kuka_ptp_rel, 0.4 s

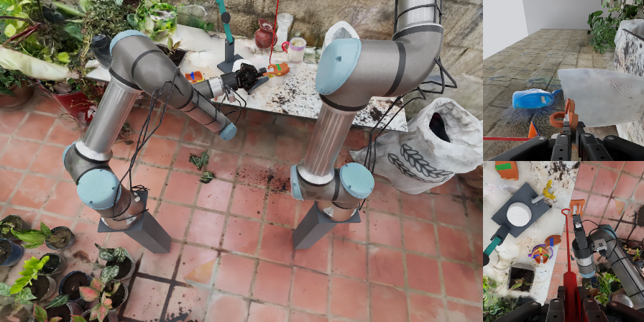R joints 85 -79 49 -52 -56 -97, 516 -178 507, -7 56 -82, -100 -1 8, 17. L joints 38 -44 106 -251 -112 -95, 461 -141 213, 26 -96 14, 1 -14 -99, 9. Camera -355 -7 947, 49 -4 -87, -4 -100 2

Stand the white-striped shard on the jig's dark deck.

R: PTP_REL {A1 -3.06, A2 -5.16, A3 6.22, A4 -4.98, A5 0.89, A6 6.94}
R: GRIP(0.1)
L: PTP_REL {A1 2.04, A2 -10.92, A3 9.97, A4 16.49, A5 -4.74, A6 20.96}
L: GRIP(0.1)
